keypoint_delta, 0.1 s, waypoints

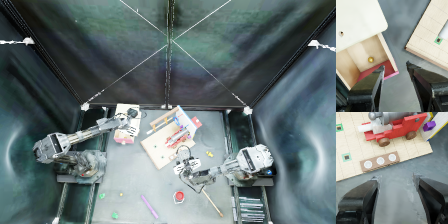R 119 1137 253, -12 74 66, 95 -11 30, 48. L -199 1104 401, 15 98 16, 91 -7 -42, 33. Camera 1248, 2 90 44, 100 -2 0

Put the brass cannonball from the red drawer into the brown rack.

R521499472511520476500518479 L489502512490506490477504480
